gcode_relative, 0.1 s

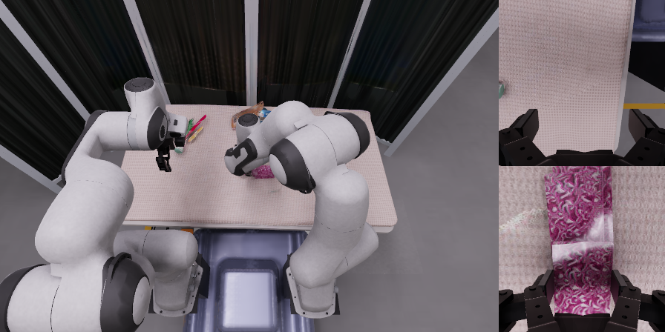R 424 -13 38, -1 0 -100, -100 5 1, 52. L 319 256 288, -5 2 -100, -100 -3 5, 85. Camera -168 -29 1101, 49 1 -87, 1 -100 -1

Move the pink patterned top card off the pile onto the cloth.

T1 G91 G1 X0.0 Y9.6 Z-1.7 A0.0 B0.0 C0.0 S39.6
